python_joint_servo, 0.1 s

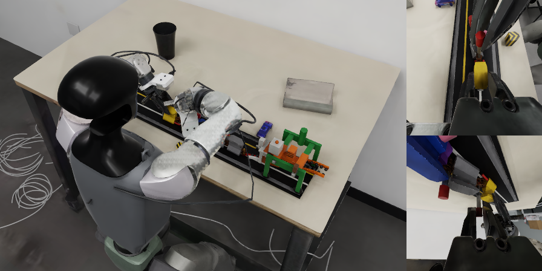R joints -100 -20 103 16 -60 -18 13, 349 101 86, 43 54 -72, -78 62 1, 10. L joints -66 52 -69 49 -37 -8 -75, 346 141 51, 6 -64 -77, -100 -4 -5, 22. Camera -354 -464 923, 56 39 -73, 57 -82 0
right.servo_j([-1.752, -0.354, 1.804, 0.279, -1.049, -0.313, 0.222])
right.gripper.move(0.010)
left.servo_j([-1.145, 0.899, -1.210, 0.857, -0.647, -0.147, -1.314])
left.gripper.move(0.022)

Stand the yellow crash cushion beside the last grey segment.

right.servo_j([-1.755, -0.338, 1.801, 0.298, -1.043, -0.322, 0.219])
right.gripper.move(0.000)
left.gripper.move(0.000)
